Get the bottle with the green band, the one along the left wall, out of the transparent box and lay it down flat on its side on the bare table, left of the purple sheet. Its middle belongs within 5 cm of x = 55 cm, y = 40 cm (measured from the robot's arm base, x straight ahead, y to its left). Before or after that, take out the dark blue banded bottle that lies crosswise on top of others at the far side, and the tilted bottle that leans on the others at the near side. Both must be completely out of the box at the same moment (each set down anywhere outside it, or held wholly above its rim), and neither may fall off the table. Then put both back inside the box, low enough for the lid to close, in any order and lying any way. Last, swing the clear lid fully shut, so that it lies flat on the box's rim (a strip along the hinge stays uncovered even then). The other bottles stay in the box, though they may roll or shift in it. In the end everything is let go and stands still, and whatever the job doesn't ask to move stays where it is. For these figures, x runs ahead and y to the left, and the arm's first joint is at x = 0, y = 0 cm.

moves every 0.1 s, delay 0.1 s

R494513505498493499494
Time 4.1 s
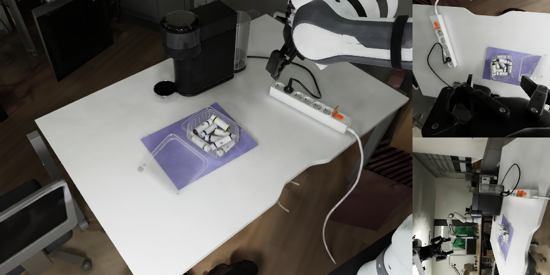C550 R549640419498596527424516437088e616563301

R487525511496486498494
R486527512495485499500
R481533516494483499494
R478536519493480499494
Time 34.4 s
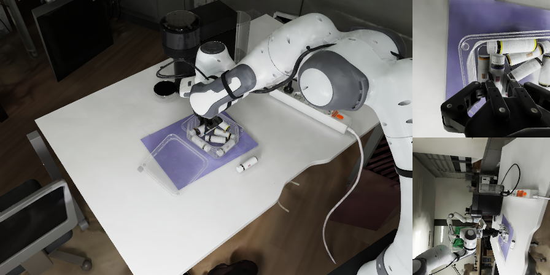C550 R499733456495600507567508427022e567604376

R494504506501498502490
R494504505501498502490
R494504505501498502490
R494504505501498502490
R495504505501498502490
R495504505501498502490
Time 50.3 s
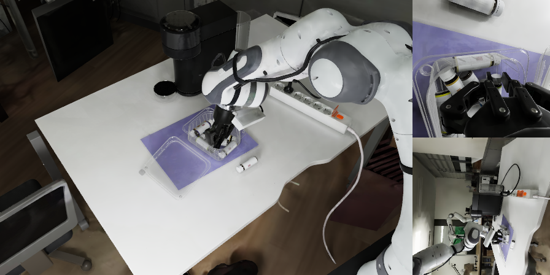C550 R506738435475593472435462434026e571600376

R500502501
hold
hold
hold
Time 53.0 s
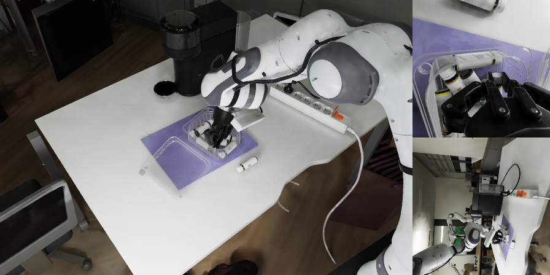C550 R506738435475593474435464434021e571600376

R509483494
R509475495
R507461499
R505450501
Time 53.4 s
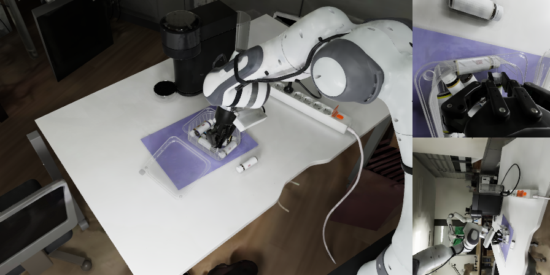C550 R508736434476593474434464434021e572597374

R502442500
R501439498
R492452485500500498490
R484467474502500495490
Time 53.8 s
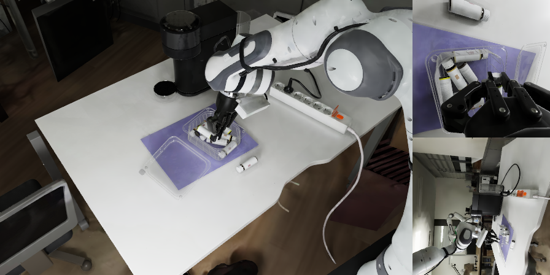C550 R507721435474593475435463433021e574590369

R479481466503499494490
R474491462503499493490
R472496464505500493490
R473499467506500493490
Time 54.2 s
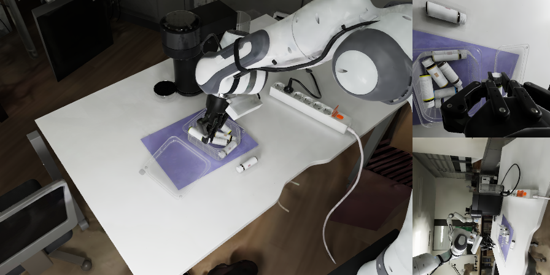C550 R499716425477594476435467431021e573585362

R473499469506500494490
R472498469506500494490
R472497470506500494490
R471496470506501495490
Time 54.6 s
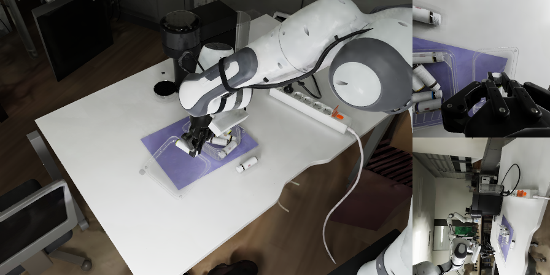C550 R490717413483596479435473429021e569584357

R470496470506501495490
R470496471506501495490
R470497471507500495490
R469497472507500495490
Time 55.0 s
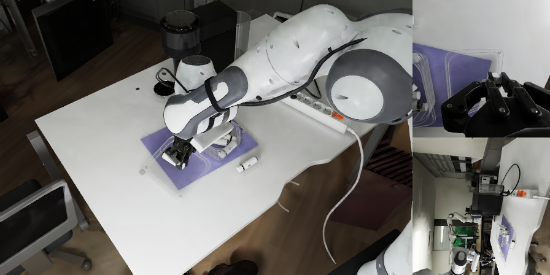C550 R481717401487598483435479427021e565583352

R469498473507501495490
R468501474507501494490
R466504475507501494490
R464508477507500494490
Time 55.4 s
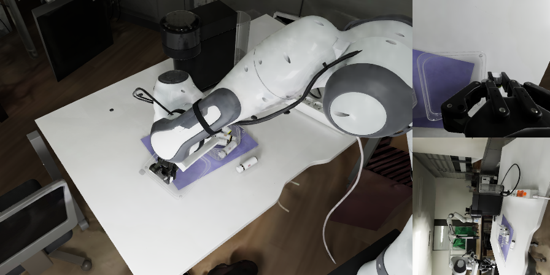C550 R473717390492599488435486426021e560584346

R466521482506501495490
R470532488505501496490
R476533496504501497490
R481536505503501498490
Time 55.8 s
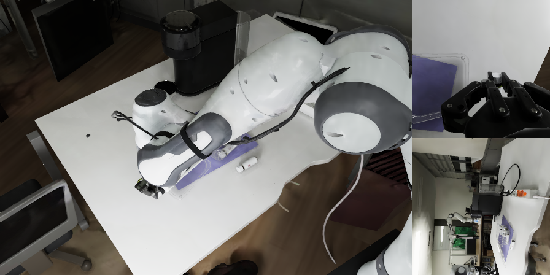C550 R465721380495600492435491424021e555586342

R484534509503502499490
R486531511503502499490
R486527511503501499490
R486520509
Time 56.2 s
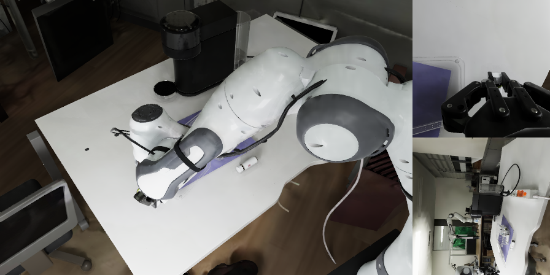C550 R464730379497600493435492424021e551592343

R486517509
R487514509
R488514509
R489512508
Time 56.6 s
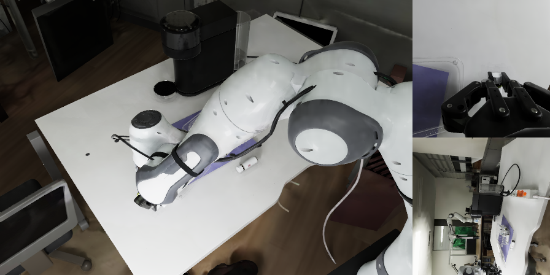C550 R464735379497600493435493424021e549594344

R489512508
R489513508
R489513508
R489511508
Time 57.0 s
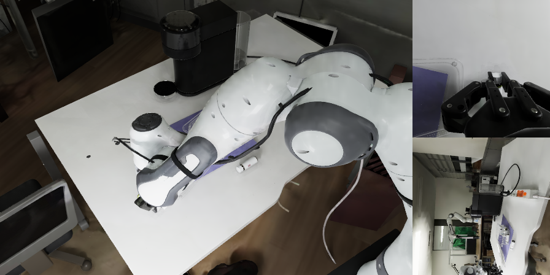C550 R464737379497600493435493424021e548596345

R489508508
R489506508
R489504508
R489504508
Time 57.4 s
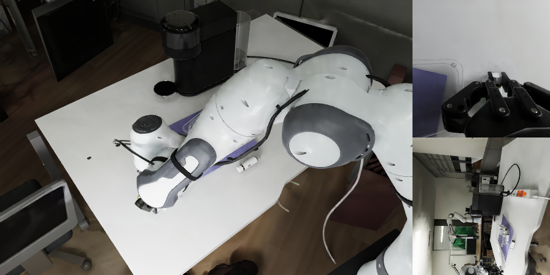C550 R464738379497600493435493424021e547597345

R489504507
R491505506
R493505505
R493504504
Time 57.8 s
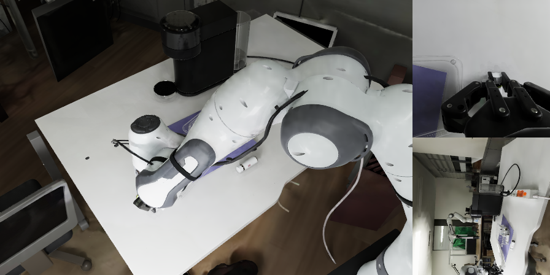C550 R463738380497600494435494424021e547597345

R493503504
R493503504
R494503504
R494503504
R495503503
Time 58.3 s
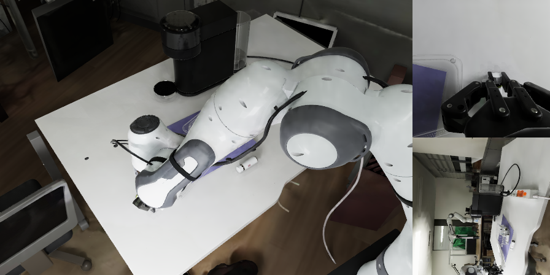C550 R462739380497600495435494424021e546598345

R496503503
R496502502
R497502502
R497502502
R497502502
R497501502
R497501502
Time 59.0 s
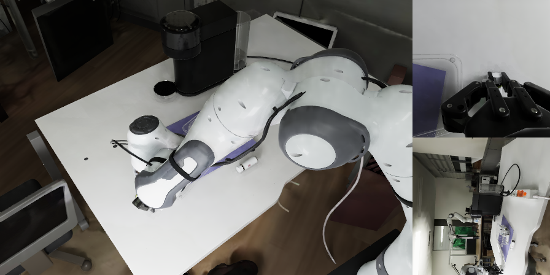C550 R462739381497600495435494424021e546598345

R497501502
R498501501
R498501501
R499501501
R499501501500501500516
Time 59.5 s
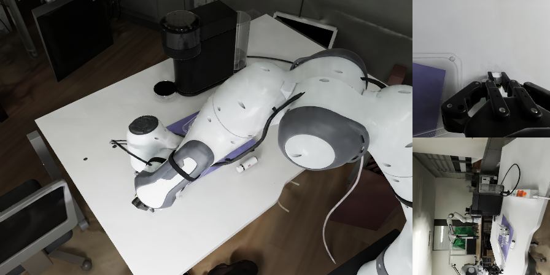C550 R461739381497600495435494424021e546599345

R498501501500501500516
R498501501500501500516
R499501501500500500508
hold
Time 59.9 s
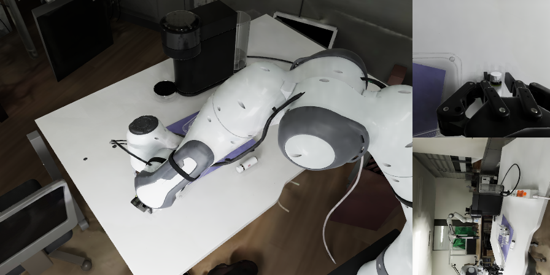C550 R461739381497600495434494425037e546599345

hold
hold
hold
hold
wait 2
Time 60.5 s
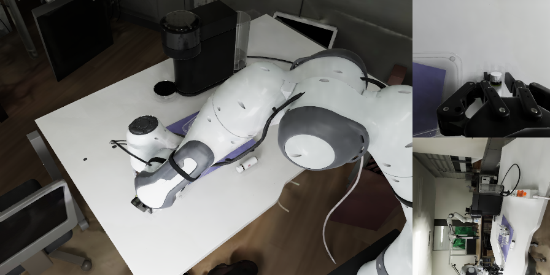C550 R461739381497600496435495424037e546598345

R499482500
R499463500
R507449503499498500500
R518440505499496499500
R534449509500488498500
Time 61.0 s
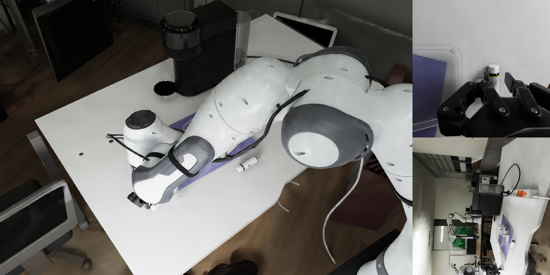C550 R459733383495600497435494424037e548596345

R548463512501481498500
R558479512502476498500
R562489512502475498500
R551493507501479499500
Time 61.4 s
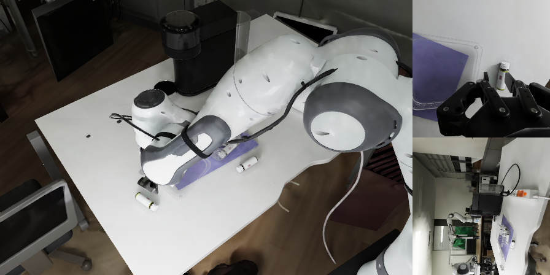C550 R468723389497600499447498415037e555588346

R548493507501479500500
R547492508502478500500
R541491506502480501500
R544491508502479501500
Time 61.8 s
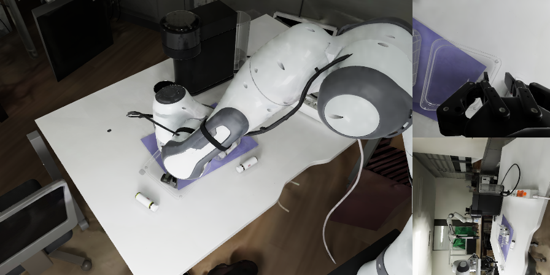C550 R480724395499600500464500407037e560584348

R547490510502478501500
R542490507502481501500
R544490509502480501500
R546490510503478501500
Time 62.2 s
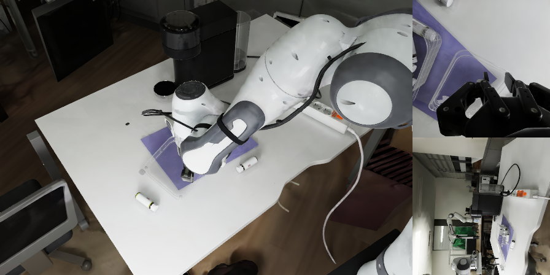C550 R490724400499600502481502402037e565581349

R540491507502480500500
R543491509502479500500
R545491510503478501500
R539491507503481501500
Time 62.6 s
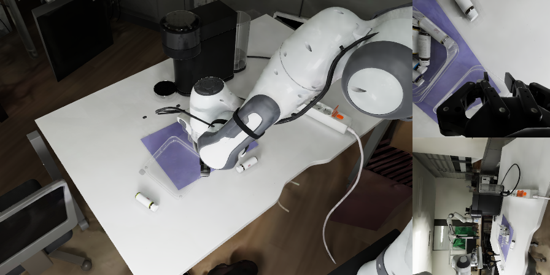C550 R501724405499600504499504400037e570579351

R543491509503480501500
R545491509503478501500
R539490507502480501500
R542491509503480500500
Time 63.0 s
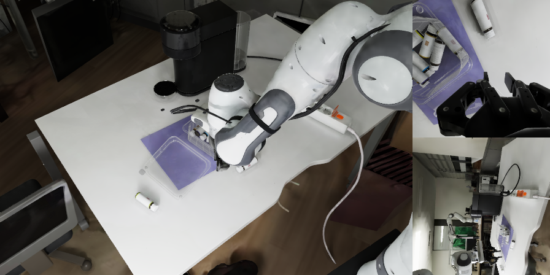C550 R511724410497600506517507402037e575577353

R544491511503478500500
R538491507503481501500
R538491507503481501500
R536491506503482501500
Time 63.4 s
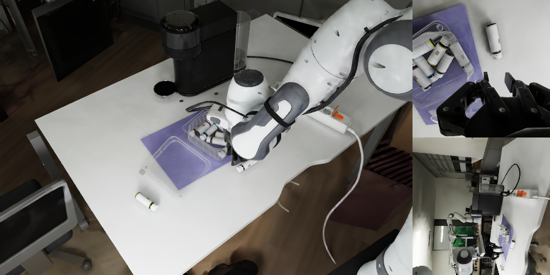C550 R522724416496600508534509406037e580576354

R533491505503483500500
R530491504503485500500
R521491499502489500500
R516495497502491501500
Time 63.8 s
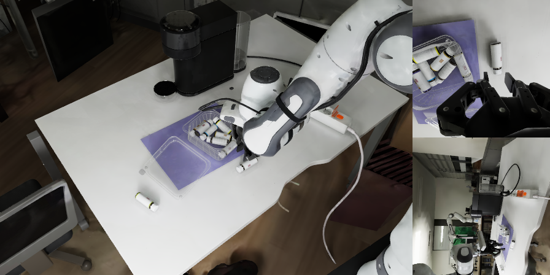C550 R530724420495599509546511412037e584575356

R513498497502492501500
R512500497502493501500
R513501498501494500500
R512503499501494500500
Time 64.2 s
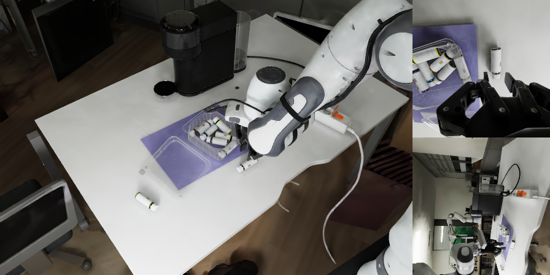C550 R532725420494599510551512415037e585575356

R511504499501494500500
R510506500501494501500
R509506499501495501500
R507504498501496501500
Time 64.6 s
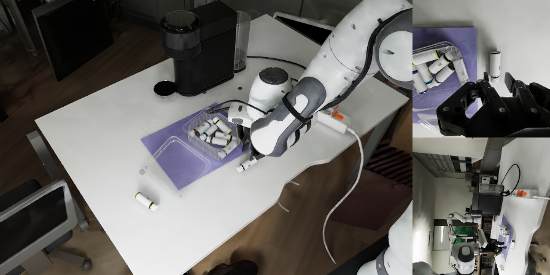C550 R534726421494599510553512416037e586575357

R506502497501496501500
R505500497501496500500
R505499497501497500500
R505499497
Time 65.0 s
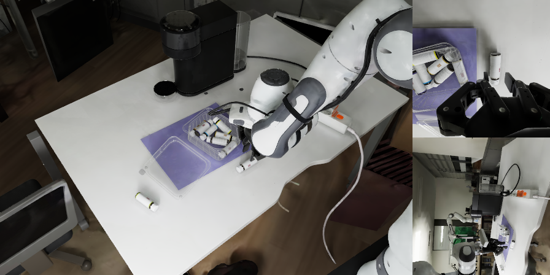C550 R534727421494599510554512417037e586576358

R505499497
R505499497
R505499497
R505499497
R505498498
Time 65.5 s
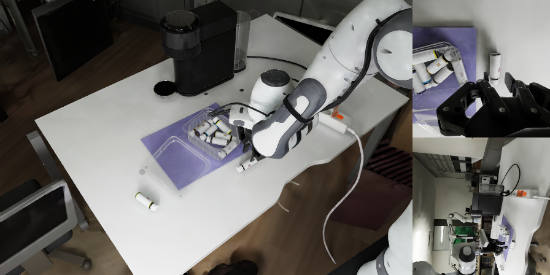C550 R535727421493599511555512418037e586576358

R504497499
R503497500
R502496500
R501496500
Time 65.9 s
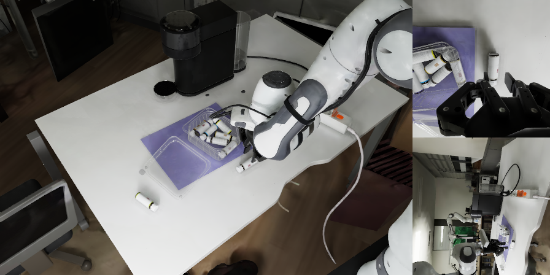C550 R535728421493599511556513418037e586576358

R501496500
R501496500
R501496500
R501496500
R501496500
R501496500
R502497499
R501498499
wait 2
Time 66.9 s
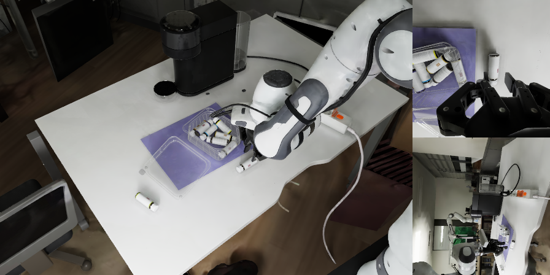C550 R536727421493599511556513418037e586575357

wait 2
R499510501496500498500
R498519503492499495500
R497519503492499495500
R493524507492500495500
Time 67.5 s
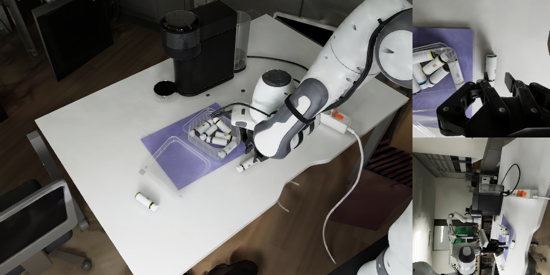C550 R537728420496600509557510419037e586576358

R491527508492500496500
R490528507492500496500
R491527506493500498500
R491524505495500499500
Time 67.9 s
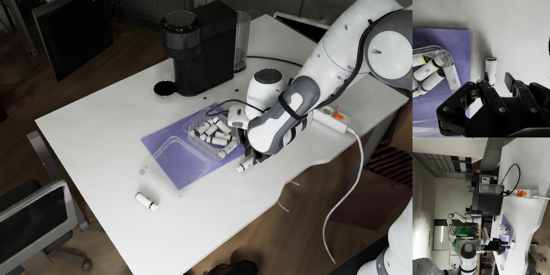C550 R537732421500600503558502419037e584578362

R492522503496500499500
R493520503
R493519503
R494519503
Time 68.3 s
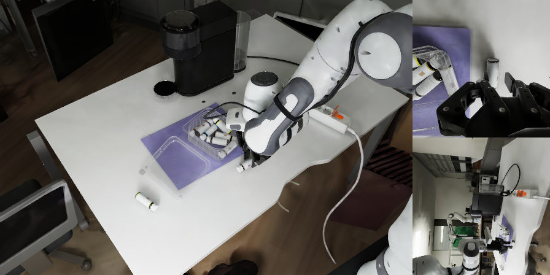C550 R536736421501600501558500419037e583581365

R494517503
R494514504
R494511504
R494510505
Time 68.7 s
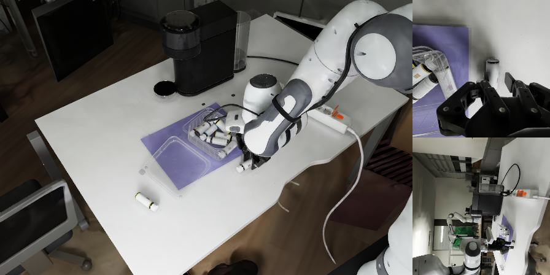C550 R536738420501600500558499419037e582583366

R494509505
R494509505
R494509504
R494510504
R494510504
R494510504
R494510504
R494510504
R495509503
R496507502
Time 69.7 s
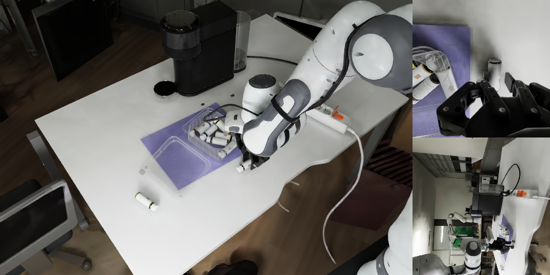C550 R536739421501600499558499419037e582584367

R498504502
R499501501
hold
hold
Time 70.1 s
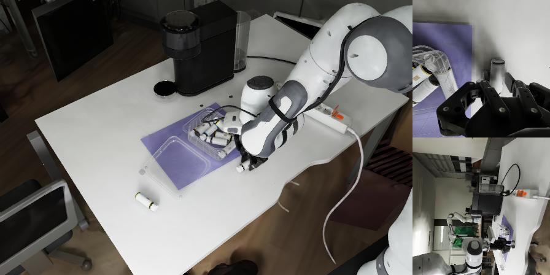C550 R535741422501600499558499419037e581585368

hold
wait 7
R500498500501501500463
R500498500501501500463
R500498500500501500466
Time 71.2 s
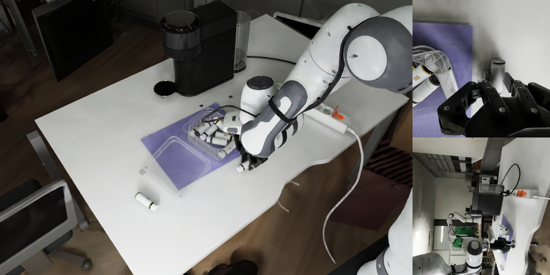C550 R535741422501600499558499419029e581585368

R500498500500501500476
R500498500500501500477
R500498500500501500477
R500498500500501500477
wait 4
R500493499
R500487499
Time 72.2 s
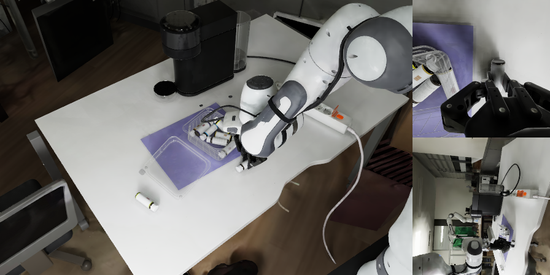C550 R535741422501600499558499418022e581585368

R501467498
R502449496
R497437498
R494431500500500500490
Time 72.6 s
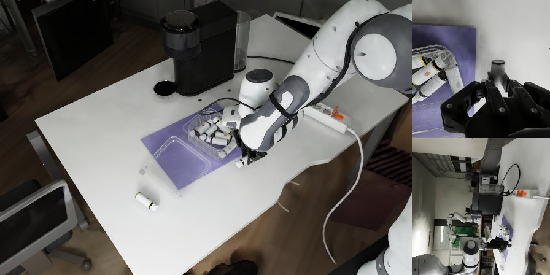C550 R534734423502600500558499418022e582582365

R485448506502498495490
R476466513503496490490
R469484519504495487490
R463499525505495485490
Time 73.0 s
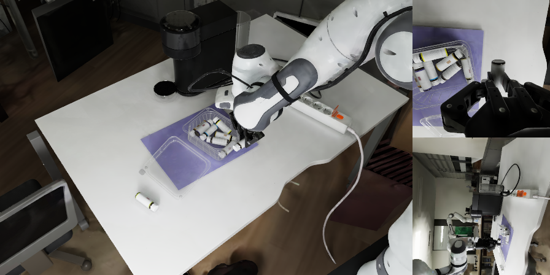C550 R530717426508600503559498419022e584576357

R461509531505495485490
R460516536505495485490
R469518530503497489490
R472529528503497490490
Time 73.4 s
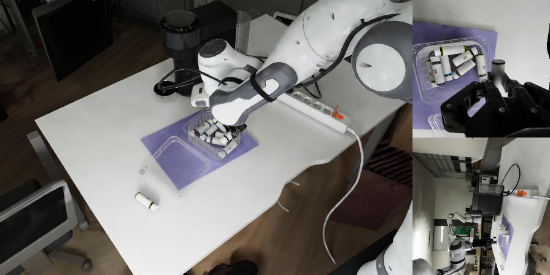C550 R520714432522597509563493423022e577580359

R476535525503498491490
R482533521502498493490
R486536515501499496490
R491534510
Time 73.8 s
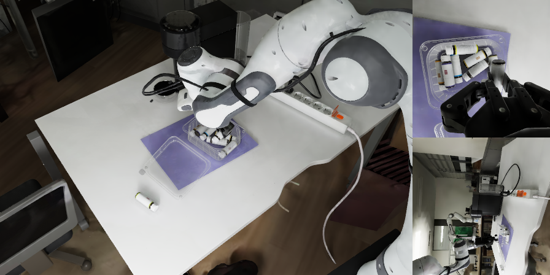C550 R514720438529595512564490424022e569589364

R495532508
R495528506
R494522505
R494520504
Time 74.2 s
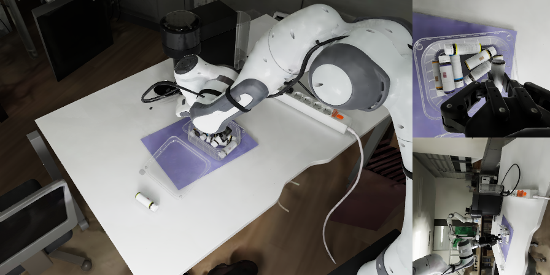C550 R514727439531594512563488423022e566594367

R494518503
R494518503
R494519502
R495520502
